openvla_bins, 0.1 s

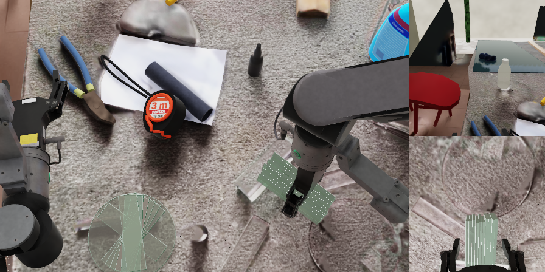R 162 90 815, 8 46 88, -62 72 -32, 66. L -266 -80 779, -17 -78 60, 98 -17 6, 70. Camera 816, 0 -40 -92

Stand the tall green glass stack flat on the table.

127 127 129 128 129 128 211 128 128 128 128 128 128 255
